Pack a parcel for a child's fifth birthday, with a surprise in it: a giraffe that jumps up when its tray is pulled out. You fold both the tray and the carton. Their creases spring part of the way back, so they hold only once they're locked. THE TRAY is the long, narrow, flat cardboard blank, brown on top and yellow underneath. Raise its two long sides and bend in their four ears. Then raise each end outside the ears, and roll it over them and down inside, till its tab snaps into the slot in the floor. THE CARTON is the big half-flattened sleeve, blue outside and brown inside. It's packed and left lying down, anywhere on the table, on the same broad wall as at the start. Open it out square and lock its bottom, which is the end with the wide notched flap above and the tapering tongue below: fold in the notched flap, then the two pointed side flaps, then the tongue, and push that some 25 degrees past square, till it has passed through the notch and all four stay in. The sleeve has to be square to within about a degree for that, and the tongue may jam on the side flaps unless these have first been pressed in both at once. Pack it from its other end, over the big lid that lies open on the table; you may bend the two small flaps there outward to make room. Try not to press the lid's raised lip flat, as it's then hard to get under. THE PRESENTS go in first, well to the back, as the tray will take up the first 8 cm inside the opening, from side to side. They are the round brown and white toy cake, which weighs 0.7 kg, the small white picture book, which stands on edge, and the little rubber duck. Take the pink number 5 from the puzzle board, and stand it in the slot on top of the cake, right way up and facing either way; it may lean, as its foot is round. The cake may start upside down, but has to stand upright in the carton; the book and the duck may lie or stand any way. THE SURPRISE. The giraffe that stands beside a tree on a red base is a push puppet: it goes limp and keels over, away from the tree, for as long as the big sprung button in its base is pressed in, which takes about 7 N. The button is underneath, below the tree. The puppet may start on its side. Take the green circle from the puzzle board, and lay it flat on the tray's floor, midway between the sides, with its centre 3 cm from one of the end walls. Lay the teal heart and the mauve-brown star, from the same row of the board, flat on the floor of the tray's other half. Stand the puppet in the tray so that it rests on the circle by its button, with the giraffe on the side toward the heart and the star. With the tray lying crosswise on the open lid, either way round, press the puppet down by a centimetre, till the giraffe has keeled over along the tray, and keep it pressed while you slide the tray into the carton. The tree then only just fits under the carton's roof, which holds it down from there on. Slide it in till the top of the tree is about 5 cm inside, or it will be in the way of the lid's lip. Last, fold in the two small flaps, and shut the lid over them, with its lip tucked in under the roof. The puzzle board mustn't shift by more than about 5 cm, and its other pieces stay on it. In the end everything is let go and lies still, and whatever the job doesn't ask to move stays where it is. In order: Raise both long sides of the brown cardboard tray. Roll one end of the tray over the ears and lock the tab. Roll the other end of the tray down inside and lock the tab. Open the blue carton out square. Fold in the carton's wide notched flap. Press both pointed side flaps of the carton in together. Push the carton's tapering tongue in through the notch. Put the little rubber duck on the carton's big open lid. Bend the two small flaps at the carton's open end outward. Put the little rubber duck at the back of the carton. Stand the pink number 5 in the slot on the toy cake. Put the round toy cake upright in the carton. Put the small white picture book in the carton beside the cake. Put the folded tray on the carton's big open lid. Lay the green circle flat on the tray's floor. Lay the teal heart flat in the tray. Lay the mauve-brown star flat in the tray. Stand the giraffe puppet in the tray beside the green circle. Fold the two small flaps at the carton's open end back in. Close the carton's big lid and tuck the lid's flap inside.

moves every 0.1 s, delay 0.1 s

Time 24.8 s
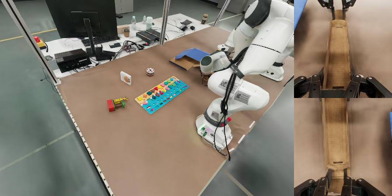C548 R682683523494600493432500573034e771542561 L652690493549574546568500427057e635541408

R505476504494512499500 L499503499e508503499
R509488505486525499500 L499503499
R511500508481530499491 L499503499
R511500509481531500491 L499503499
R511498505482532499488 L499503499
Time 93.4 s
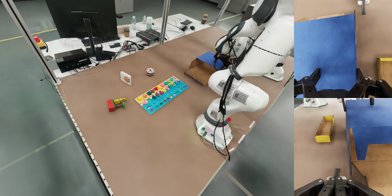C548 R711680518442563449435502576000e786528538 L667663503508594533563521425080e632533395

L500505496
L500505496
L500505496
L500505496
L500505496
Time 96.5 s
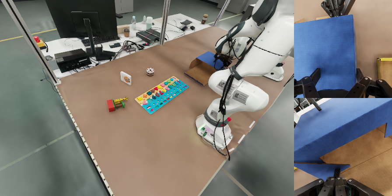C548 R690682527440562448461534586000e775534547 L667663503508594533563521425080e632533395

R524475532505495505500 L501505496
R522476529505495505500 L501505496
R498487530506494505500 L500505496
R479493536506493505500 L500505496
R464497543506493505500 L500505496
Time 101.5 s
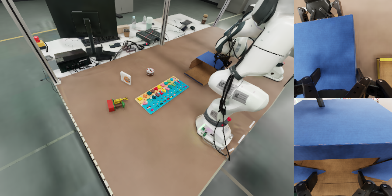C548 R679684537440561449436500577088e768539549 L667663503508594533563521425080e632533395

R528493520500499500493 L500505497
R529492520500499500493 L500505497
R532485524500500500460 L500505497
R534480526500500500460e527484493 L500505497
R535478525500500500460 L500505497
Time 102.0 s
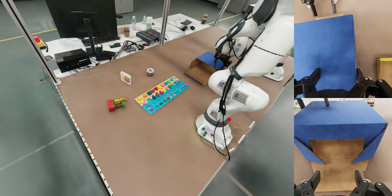C548 R694678550440561449435500576068e778534550 L667663503508594533563521425080e632533395

R534478524500500500460 L500505497
R520488514500500500460 L500505497
R506496504499499500460 L500505497
R497503496500499499461 L500505497
R498503498500500499471 L500505497
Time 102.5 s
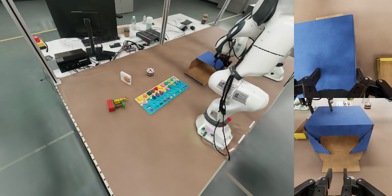C548 R703672556440561449435500576024e787529548 L667663503508594533563521425080e632533395

R500500501500501500481 L500505497
R500500499500500500490 L500505497
L500505497
L500505497
L500505497
L500505497
L500505497
L500505497
L500505497
R499505501507500492500 L498505498
R498510501514500484500 L497505500
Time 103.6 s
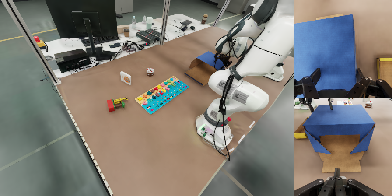C548 R703673556441563450435500576000e786529547 L667663503508594533563521425080e632533395

R495510497517499480500 L497505500
R496510497516499480500 L497505500
R500513503516500480500 L498505498
R498512503516500480500 L499505498
R498510500513500484500 L499505498
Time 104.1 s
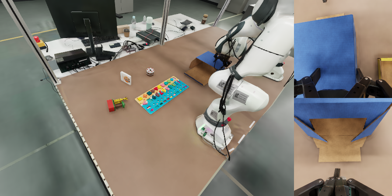C548 R701679556470592475434499575000e785529540 L666663503508594533563521425080e632533395

R500509502509500487500 L499505498
R502507505508500490500 L499505498
R500506503508500490500 L499505498
R498510499509500489500 L499505498
R497514500509501488500 L499505498
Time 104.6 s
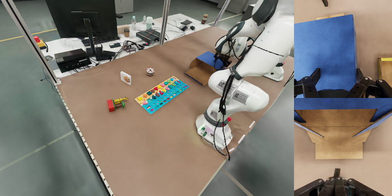C548 R701682556488599490433499575000e780531538 L666663503508594533563521425080e632533395

R497516501507501491500 L499505498
R497514499505500494500 L499505498
R499511500502500497500 L499505498
R499509501 L499505498
R500507502 L499505498
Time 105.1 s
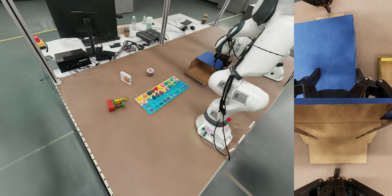C548 R699688555498600498434500575000e773534537 L666663503508594533563521425080e632533395

R500507501 L499505498
R500505500 L499505498
R500503500 L499505498
R501503500 L499505498
R501503500 L499505498
R501503500 L499505498
R501503500 L499505498
R501503500 L499505498
R501503500 L499505498
R501503500 L499505498
R501503500 L499505498
R501503500 L499505498
R501503500 L499505498
R501503500 L499505498
R500502500 L499505498
R499501499 L499505498
R498500498 L499505498
R498499498 L499505498
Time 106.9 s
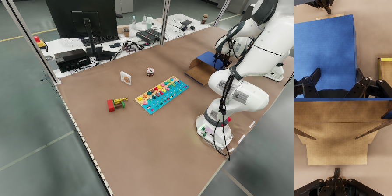C548 R699690555498600498434500575000e771535537 L666663503508594533563521425080e632533395

R498499498 L499505498
R498500498 L499505498
R498500497 L499505498
R498501497 L499505498
R497500498 L499505498
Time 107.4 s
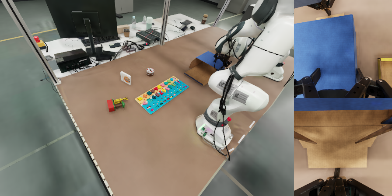C548 R697689554497600498434500575000e771535537 L666663503508594533563521425080e632533395

R497500498 L499505498
R498498499499500501500 L499505498
R499496499498500502500 L499505498
R499493498497500504500 L499505498
R501491499496500504500 L499505498
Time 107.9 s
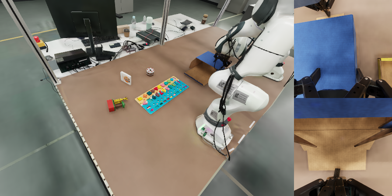C548 R696688553495600496434500575000e772534537 L666663503508594533563521425080e632533395

R501490499496500505500 L499505498
R500490499495500505500 L499505498
R499489497494500506500 L499505498
R499487497494500507500 L499505498
R498486497494500507500 L499505498
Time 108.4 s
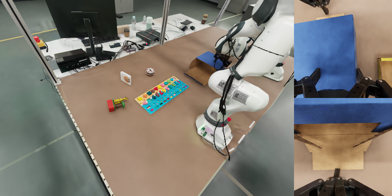C548 R695683552486598488434500575000e777532539 L666663503508594533563521425080e632533395

R497487495494500507500 L499505498
R496488494493500507500 L499505498
R496488495493500507500 L499505498
R502488501495499505500 L499505498
R508488506498499502500 L499505498
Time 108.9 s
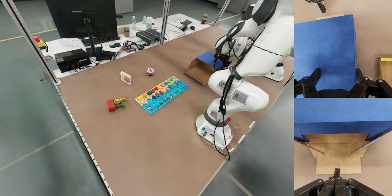C548 R693676551474594477434500575000e782530539 L666663503508594533563521425080e632533395

R515495511493500507500 L499505498
R518500512488500514500 L499505498
R519506516483500520500 L499505498
R518506518483500521500 L499505498
R509504510489500513500 L499505498
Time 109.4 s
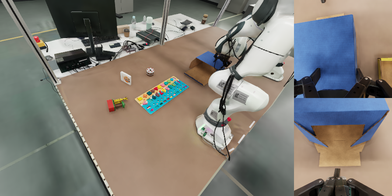C548 R702676557455579460434500575000e786529542 L666663503508594533563521425080e632533395

R502502503497500505500 L499505498
R496498493 L499505498
R497497496 L499505498
R502499503 L499505498
L499505498
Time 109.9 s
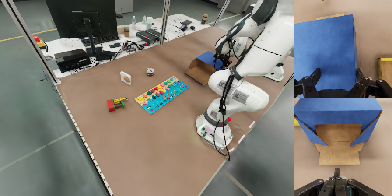C548 R702677558451577458434500575000e785529545 L666663503508594533563521425080e632533395

L499505498
L499505498
L499505498
L499505498
L499505498
L499505498
L499505498
R499504499507500491500 L499505498
R498509498514500483500 L499505498
R494509494519500478500 L499505498
